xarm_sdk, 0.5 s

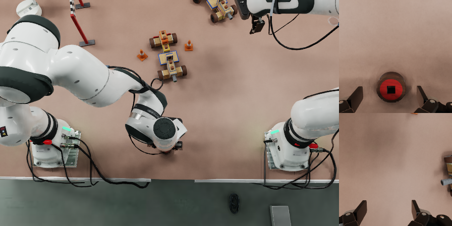R 466 -348 186, 0 0 -100, 97 24 0, 77. L -64 23 28, 0 0 -100, -10 -100 0, 88. Camera -264 -1 1123, 31 1 -95, 1 -100 0
right.set_servo_cartesian([466.4, -348.0, 185.6, -179.9, -0.1, 103.9])
right.set_gripper_position(736)
left.set_servo_cartesian([-64.4, 23.5, 27.7, -179.8, 0.0, -5.5])
left.set_gripper_position(832)

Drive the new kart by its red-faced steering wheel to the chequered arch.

right.set_servo_cartesian([466.3, -347.8, 185.5, -179.9, -0.1, 103.9])
right.set_gripper_position(741)
left.set_servo_cartesian([-64.2, 21.8, 17.3, -179.8, 0.0, -5.3])
left.set_gripper_position(831)
